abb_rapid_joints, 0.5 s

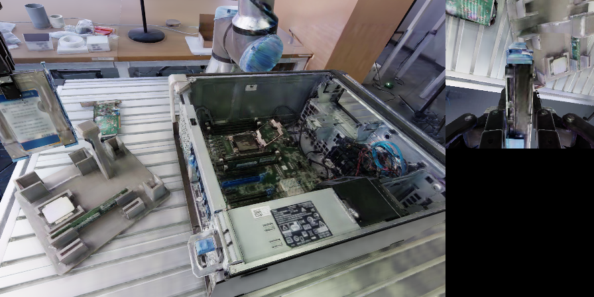R joints 7 -79 104 -114 -73 -11, 496 275 179, -7 29 -95, -30 91 30, 26. Camera 269 689 418, -28 -64 -72, -95 29 12
MoveAbsJ [7.1,-79.2,104.3,-113.8,-73.3,-10.6], vmax, fine, tool0;
g_MoveTo 25.7;

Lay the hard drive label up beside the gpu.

MoveAbsJ [-1.7,-79.5,108.1,-113.5,-63.8,-13.9], vmax, fine, tool0;
g_MoveTo 0.4;
